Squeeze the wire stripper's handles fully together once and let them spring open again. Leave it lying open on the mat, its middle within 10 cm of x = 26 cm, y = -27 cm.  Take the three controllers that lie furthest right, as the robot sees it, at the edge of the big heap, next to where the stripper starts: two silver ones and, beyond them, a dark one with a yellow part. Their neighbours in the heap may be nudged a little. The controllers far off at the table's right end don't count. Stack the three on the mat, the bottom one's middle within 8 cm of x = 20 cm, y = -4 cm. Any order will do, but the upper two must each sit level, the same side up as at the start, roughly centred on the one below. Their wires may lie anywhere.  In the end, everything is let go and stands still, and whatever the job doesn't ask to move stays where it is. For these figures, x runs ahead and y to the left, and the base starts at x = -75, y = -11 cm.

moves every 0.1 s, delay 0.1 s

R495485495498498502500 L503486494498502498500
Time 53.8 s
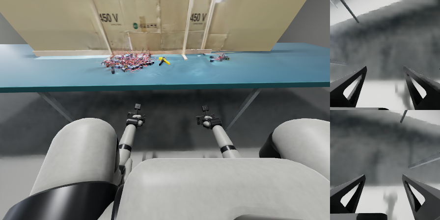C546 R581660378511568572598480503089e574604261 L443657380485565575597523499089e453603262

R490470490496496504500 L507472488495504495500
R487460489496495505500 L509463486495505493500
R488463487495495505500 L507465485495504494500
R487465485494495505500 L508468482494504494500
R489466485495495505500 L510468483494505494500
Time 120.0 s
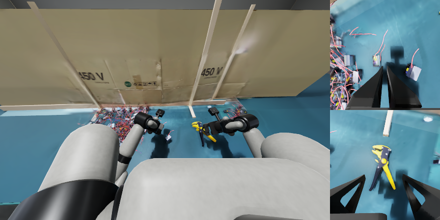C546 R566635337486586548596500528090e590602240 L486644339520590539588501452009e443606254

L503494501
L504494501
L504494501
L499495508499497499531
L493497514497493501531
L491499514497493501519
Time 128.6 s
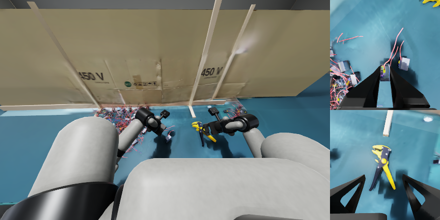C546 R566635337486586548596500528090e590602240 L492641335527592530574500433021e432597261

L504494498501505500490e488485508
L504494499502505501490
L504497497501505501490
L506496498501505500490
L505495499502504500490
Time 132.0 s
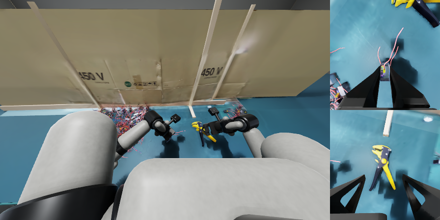C546 R566635337486586548596500528090e590602240 L504641329531591527564501423021e431593267

L501508496
L501508496
L500508496
L500507496
L500505496
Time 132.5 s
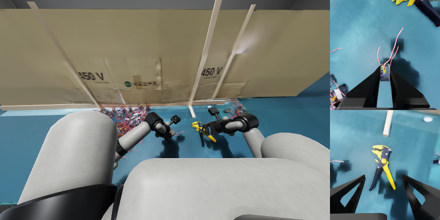C546 R566635337486586548596500528090e590602240 L504643330531591528565501424021e431593266

L501503495
L501502495
L501502496
L500501497
L500501498
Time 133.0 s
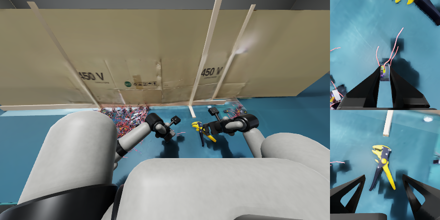C546 R566635337486586548596500528090e590602240 L504644329531591527564501423021e431593266

hold
L500500499500500500530
L500500499500500500530
L500499499500500500522
L500499500500500500505
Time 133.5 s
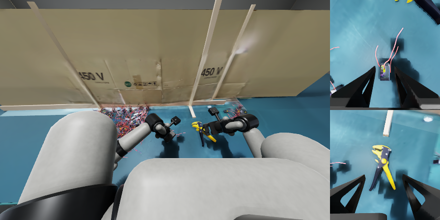C546 R566635337486586548596500528090e590602240 L504645328531591526564501423049e431593266

hold
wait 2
L500488500
L500479500
L497464497502500498500
L493455495504500496500
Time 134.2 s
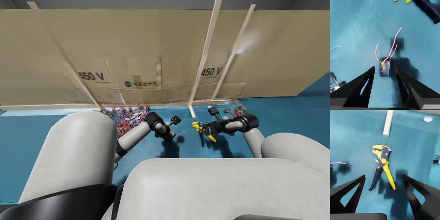C546 R566635337486586548596500528090e590602240 L504638328531591527564501423050e431594266

L494471494502500497500
L496492496
L499500498
L499498499
L500498500
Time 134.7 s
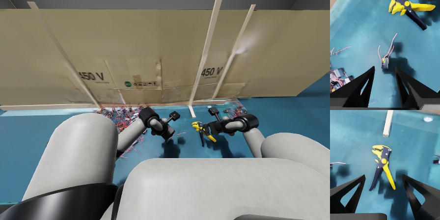C546 R566635337486586548596500528090e590602240 L502631326533590529564501423050e430594264

L499498500
L499498501
L499498500
hold
hold
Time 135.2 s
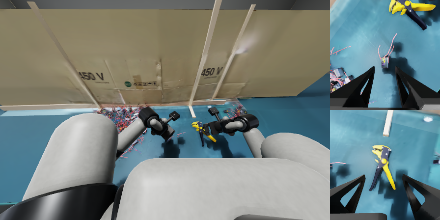C546 R566635337486586548596500528090e590602240 L502631326533590529564501423050e430594264

hold
hold
hold
hold
hold
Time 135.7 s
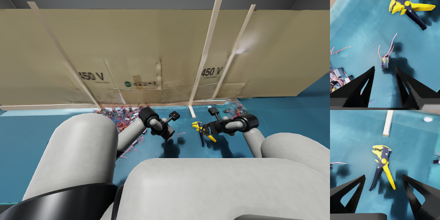C546 R566635337486586548596500528090e590602240 L502631326533590529564501423050e430594264

hold
hold
hold
hold
hold
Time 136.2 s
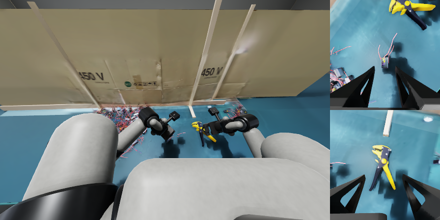C546 R566635337486586548596500528090e590602240 L502631326533590529564501423050e430594264

done
